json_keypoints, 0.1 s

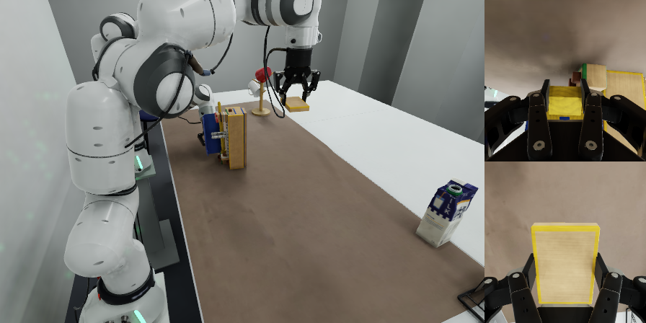R 562 -198 368, 0 0 -100, 99 -16 0, 64. L 372 157 39, -5 -77 -64, 100 -3 -5, 39. Camera 146 -903 647, 28 80 -53, 95 -33 0
{"right": {"points": [562.8, -198.1, 487.9, 520.9, -191.5, 368.1, 603.6, -204.6, 367.8]}, "left": {"points": [378.1, 249.1, 116.1, 401.6, 156.2, 38.0, 342.6, 157.7, 40.8]}}

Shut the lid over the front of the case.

{"right": {"points": [562.7, -198.2, 487.9, 540.7, -194.8, 368.0, 583.8, -201.6, 367.8]}, "left": {"points": [377.3, 245.2, 127.4, 382.3, 157.4, 45.2, 362.2, 157.6, 46.1]}}
